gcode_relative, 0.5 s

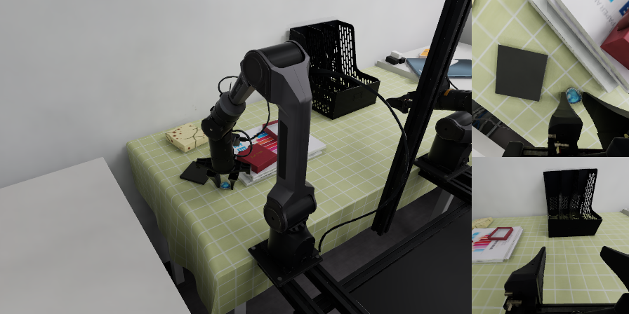R 170 -293 154, 94 3 -35, 1 -100 -5, 100. L 269 285 12, 12 -15 -98, -71 -70 2, 31. Camera -362 667 631, 68 -45 -58, -55 -83 0

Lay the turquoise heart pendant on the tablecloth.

T2 G91 G1 X0.2 Y-0.2 Z1.7 A0.0 B0.0 C-0.1 S43.7
